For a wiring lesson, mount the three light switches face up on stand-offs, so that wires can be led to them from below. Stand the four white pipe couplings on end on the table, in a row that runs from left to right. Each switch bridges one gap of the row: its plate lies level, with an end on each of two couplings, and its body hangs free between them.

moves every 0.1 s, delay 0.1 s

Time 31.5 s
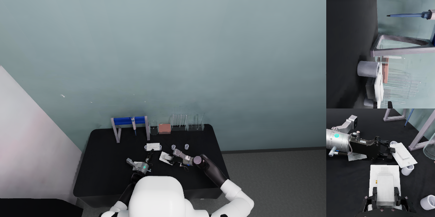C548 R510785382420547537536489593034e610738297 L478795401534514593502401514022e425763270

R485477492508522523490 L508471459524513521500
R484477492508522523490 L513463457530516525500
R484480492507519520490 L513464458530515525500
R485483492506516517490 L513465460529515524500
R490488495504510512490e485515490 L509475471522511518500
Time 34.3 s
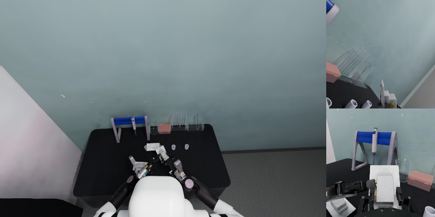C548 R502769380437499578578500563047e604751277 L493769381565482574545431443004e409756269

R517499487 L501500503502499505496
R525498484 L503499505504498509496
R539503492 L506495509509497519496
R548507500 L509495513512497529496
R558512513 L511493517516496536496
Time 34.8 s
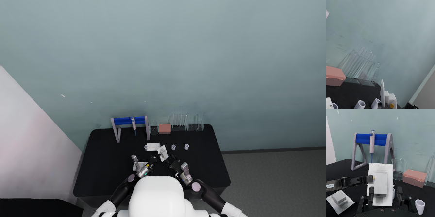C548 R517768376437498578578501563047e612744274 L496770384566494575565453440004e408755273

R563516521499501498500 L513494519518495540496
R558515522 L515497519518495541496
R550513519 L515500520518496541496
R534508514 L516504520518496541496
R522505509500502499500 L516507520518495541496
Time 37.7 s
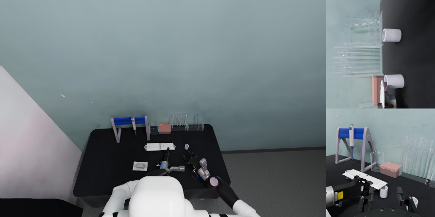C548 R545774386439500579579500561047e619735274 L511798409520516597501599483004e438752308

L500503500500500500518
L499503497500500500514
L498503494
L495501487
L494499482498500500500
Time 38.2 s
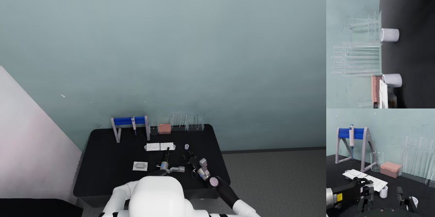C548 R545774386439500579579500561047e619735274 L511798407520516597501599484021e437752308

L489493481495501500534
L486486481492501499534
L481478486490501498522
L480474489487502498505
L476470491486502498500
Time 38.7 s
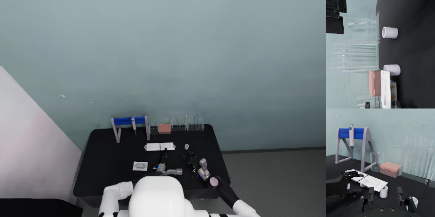C548 R545774386439500579579500561047e619735274 L504790398522531593502595468054e420747308

L475468490485502498500
L469469487481502497500
L464467486479502497500e455460500
L457470486477502497500
L455475484474502496500
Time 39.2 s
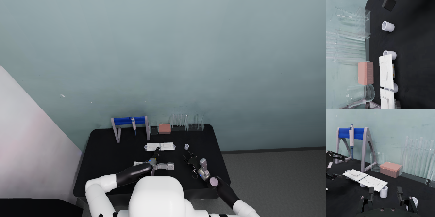C548 R545774386439500579579500561047e619735274 L488778389529562573503576435054e400729310

L452485485474502497500
L453494485474502497500
L452509484474502497500
L452516485474501497500
L453528484474501497500
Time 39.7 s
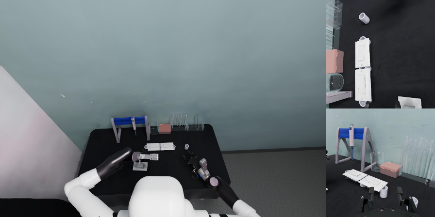C548 R545774386439500579579500561047e619735274 L468778380536586537501540408054e386714304

L457534485475501497500
L464535486479500498500
L473529490483500498500
L485519492489500498500
L493511496494499499500
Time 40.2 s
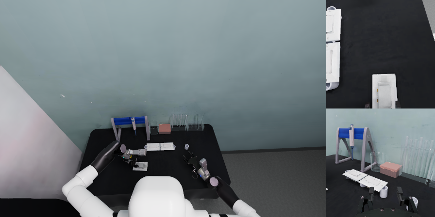C548 R545774386439500579579500561047e619735274 L449793374540592503499503400054e386713304

L500504496497500499500
L502501497
L502500497
L502500497
L502500497
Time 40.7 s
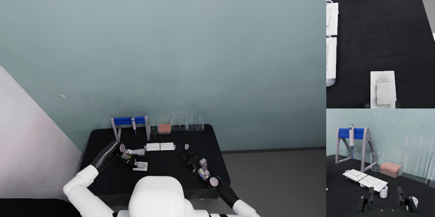C548 R545774386439500579579500561047e619735274 L449795373540592501499502400054e387714305

L501499498
hold
hold
hold
hold
R500500500500500500477 L501504500
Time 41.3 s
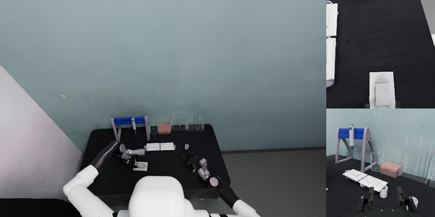C548 R545774386439500579579500561047e619735274 L449794372540591500499501400054e387714305

R500500500500500500477 L502508500
R500500500500500500485 L504516499
L505521499
L504520499
L502517500
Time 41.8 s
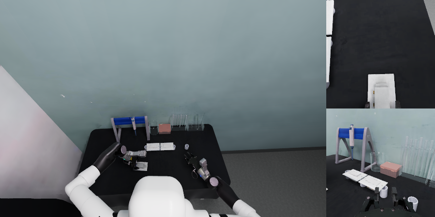C548 R545774386439500579579500561026e619735274 L451801372541591500499500400054e388716306

L501511501
L499506501e502497504
L498502502500500501460e501495504
L499500502500500500460
L500500502500500500460
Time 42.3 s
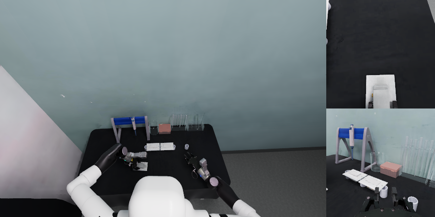C548 R545774386439500579579500561026e619735274 L451804372541591500499500400038e389717307

L500500501500500500467
L500496501500500500467
L500492501500500500467
L506483502503496495490
L511476503505492491490
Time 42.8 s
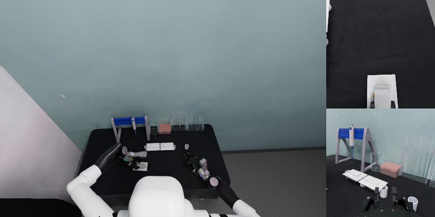C548 R545774386439500579579500561026e619735274 L453801372543590502502502400034e387716304

L517475502508487485490
L524475502511484479490
R497500499499499501500 L526477499512482477490
R493499498498498502500 L528479500512480476490
R477497495496495506500 L529480498512480475490
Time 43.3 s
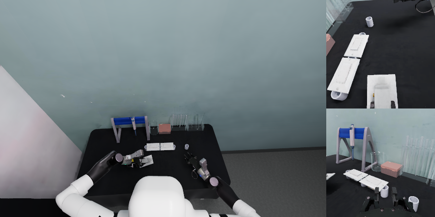C548 R544774385438500578578502562026e619735274 L464789376565569533531515406034e381717292

R462494492494492510500 L529481497512480475490
R445492488491489514500 L530481497511480475490
R436491487488488517500 L531481497511481474490
R435489486489487517500 L531481497511482475490
R438489487490488516500 L530483497511482477490
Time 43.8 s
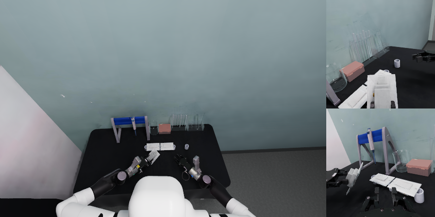C548 R517772379424497565561532573026e613743277 L479775378565519574574510433034e383727283

R454492492492491512500 L526488497508487482490
R466494494494494509500 L519494497505492487490
R483497498497497505500 L509496500504496494490
R492498498 L505498499
hold
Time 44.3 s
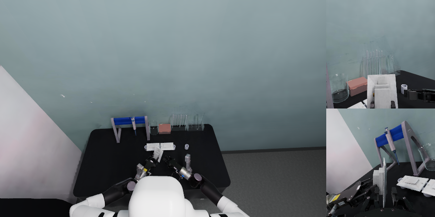C548 R503770376419492558548546574026e606749281 L487772377555501583583500445034e391739282

L501498500
L501498500
L501498500
hold
hold
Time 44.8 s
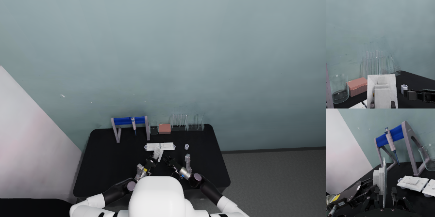C548 R503770376419492557548546574026e605749281 L487771377555500583583500445034e391739282

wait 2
R497500502
R495500504
R490500508
R487500511
R486498511
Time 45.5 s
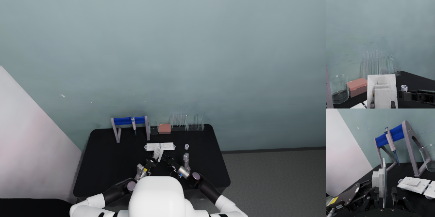C548 R499770379418492557548547574026e603751283 L487771377555500583583500445034e391739282

R486498511
R490499508
R494499505
R498501502500500500475
R500501501500500499475
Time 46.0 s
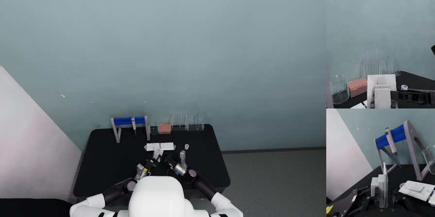C548 R494769382419492557548547574014e599753286 L487771377555500583583500445034e391739282

R501501500500500499486
hold
L500500500500500499515
L500500500500500499515
L497500495500500500513
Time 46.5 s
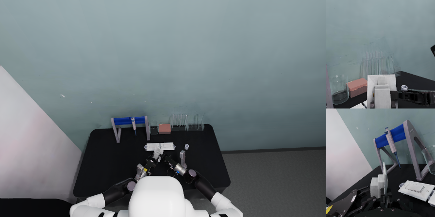C548 R494770382418493557548546574004e599753287 L487771377555499583583500445045e390739282

L494500492
R506497503502501496497 L489500489498498500500
R512496505504502492497 L487501488496497500500
R526492512510505482497 L489506504490495501500
R537490517515507473496 L491511522485492501500
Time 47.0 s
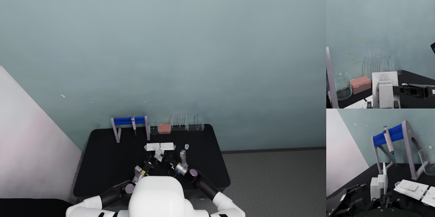C548 R500770384420501560557534575004e604749287 L482773375552507585586497448047e389737282

R545489522519508466496 L497511541483489504460
R547492524521509461497 L503515551480488506460
R544497525522509460497 L505513554482490509465
R538502524522509460497 L504515553483492513485
R532511523521509460497 L504517550484493515500
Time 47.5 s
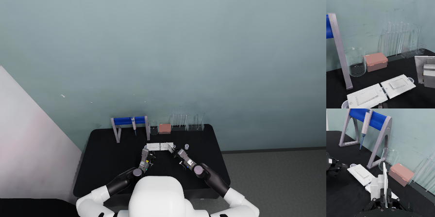C548 R521769395439524576568467565004e614738289 L481783395533541585594497465001e397741293

R526516522521509461496 L505517548485493516500
R519524521520509462496 L505514539488494513500
R514530521520508462497 L506511531490496511500
R507535519518507466497 L503508518494498507500
R504539518516508469497 L503503510497499502500
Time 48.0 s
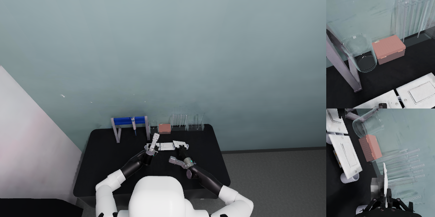C548 R535782408476521595522406527004e608741296 L483791415510565575595515474000e416742313

R500536512511506478497 L501504502
R498532508507503486497 L502502500e504503499
R499521505504501493496 L501502499
R499514502501501497497
R499506501
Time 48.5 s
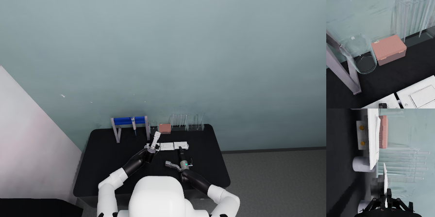C548 R535795412486514598500401514004e597748301 L483792416510566574595515474000e419742314

R499502500
hold
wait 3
R500502500 L500502500
R500504501 L500505500
R500507501 L500509499
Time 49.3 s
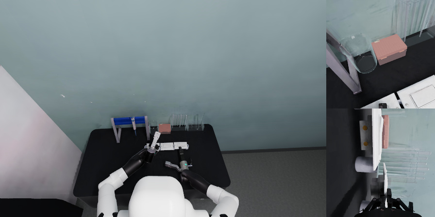C548 R535796412486514598500401514004e596749301 L482792416510566574595515474000e419742314

R499508501 L500513498
R499507500 L501513498
R499505500 L501512497
R500503500499500500518 L501508498
R500502500499500500518 L500506498
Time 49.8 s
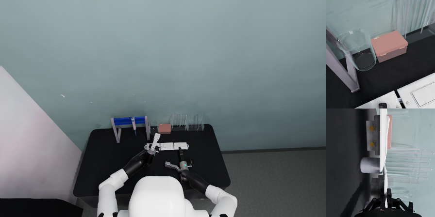C548 R535799412486514598499401514006e594750301 L482797416510566574595515474000e419743314

R501501497500501500515 L500505498
R501501494 L500504497
R501501487498500502500 L500502497
R503500482497500504500 L500499498
R507498481490503511500 L498492496
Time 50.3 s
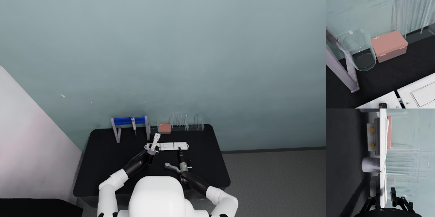C548 R535799408486515598501401515021e596749299 L482797416510566575595515474000e419743313

R508495482485506518500 L495485495500501500500
R508488491480508528479 L488481488502504499500
R508488496474509534479 L480481482502507498500
R508482506474510535489 L470484474503509498500
R507482512474510535500 L465485469504509499500
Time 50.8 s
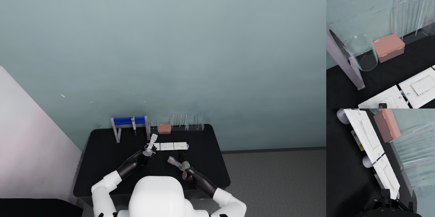C548 R538796403483548586553431549000e604746294 L475788409519563575593514465000e405738306

R507482519475510535500 L462486467505510500500
R508480526476511534500 L463487466505511499500
R508484530477510532500 L461487465504510499500
R506487531479509529500 L460488464504510500500
R505497526485507521500 L461487465505510500500
